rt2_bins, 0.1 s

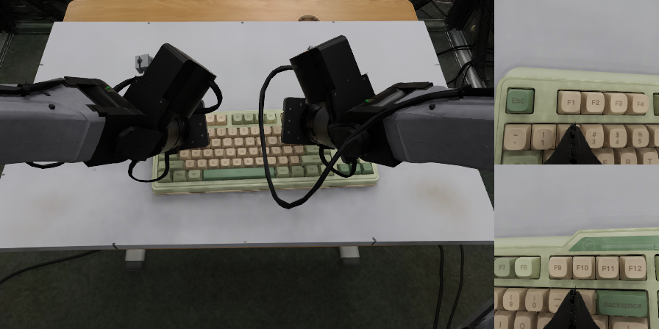R 354 -127 80, 61 14 -78, 3 -99 -15, 0. L 348 61 79, 61 -10 -78, 3 -99 15, 0. Camera -15 -25 589, 49 -2 -87, -2 -100 2

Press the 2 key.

0 128 128 128 128 128 128 254 127 128 123 129 130 128 255
